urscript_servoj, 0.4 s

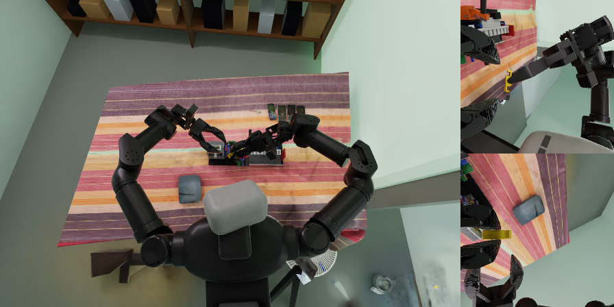R joints 98 -127 -81 -95 -17 -42 40, 377 -15 294, -17 84 -51, 51 52 69, 16. L joints 87 147 56 -66 85 -20 -87, 409 37 304, -57 -77 -27, -82 54 20, 57. Camera 66 0 1286, 30 0 -96, -5 -100 -2
servoj([1.7038, -2.2085, -1.4218, -1.6502, -0.2967, -0.7244, 0.6973]) # right
rq_move(211) # right
servoj([1.5252, 2.5721, 0.9859, -1.1433, 1.4886, -0.3435, -1.5144]) # left
rq_move(98) # left

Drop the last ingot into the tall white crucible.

rq_move(255) # right
servoj([1.5305, 2.5759, 0.9927, -1.1107, 1.4993, -0.3441, -1.5440]) # left
rq_move(95) # left
